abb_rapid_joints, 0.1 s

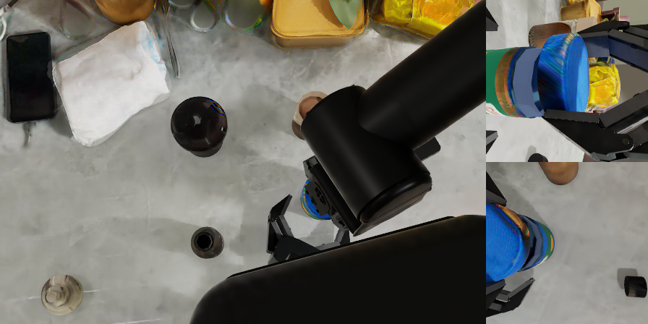R joints -87 -24 121 -129 98 -67 17, 217 -105 107, 0 0 -100, -97 -26 0, 74. L joints 14 18 -62 -80 0 -19 24, 205 -98 28, 75 -61 -26, -63 -77 0, 94. Camera 161 42 899, 17 -4 -98, -24 -97 0
T_ROB_R: MoveAbsJ [-86.9,-23.7,121.2,-128.5,98.3,-66.9,16.9], vmax, fine, tool0;
T_ROB_R: g_MoveTo 74.1;
T_ROB_L: MoveAbsJ [14.3,17.9,-61.7,-79.6,0.1,-19.2,24.5], vmax, fine, tool0;
T_ROB_L: g_MoveTo 94.4;

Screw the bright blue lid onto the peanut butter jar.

T_ROB_R: MoveAbsJ [-87.1,-24.3,121.7,-128.8,99.3,-66.6,16.1], vmax, fine, tool0;
T_ROB_R: g_MoveTo 32.8;
T_ROB_L: MoveAbsJ [12.9,17.4,-62.9,-78.6,0.7,-19.0,24.9], vmax, fine, tool0;
T_ROB_L: g_MoveTo 94.6;
